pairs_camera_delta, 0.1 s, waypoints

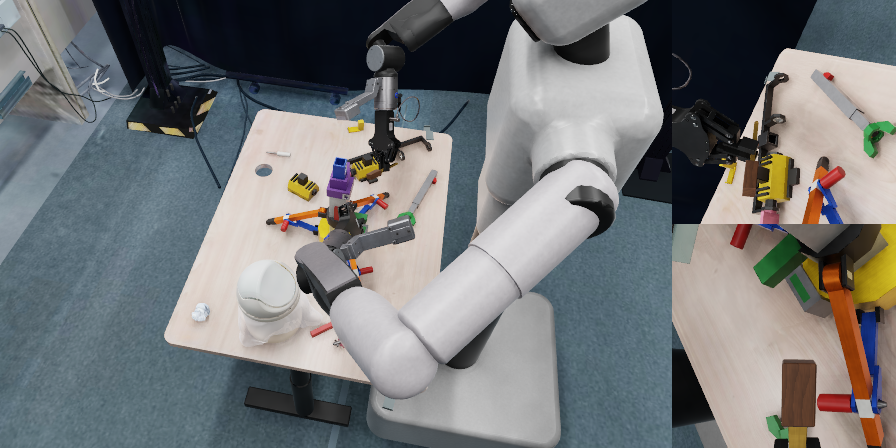R 119 -141 1316, 2 97 24, -59 -18 79, 9. L 45 -20 1168, 26 -40 88, 35 89 30, 29. Camera 1121, 0 -60 -80

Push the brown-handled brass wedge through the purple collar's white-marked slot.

R: position x=+19 y=+17 z=-21 rotation rx=-0.5 ry=+0.3 rz=-0.3 grip=-9 | L: position x=+8 y=-1 z=+18 rotation rx=-2.8 ry=+4.9 rz=+2.0 grip=+1
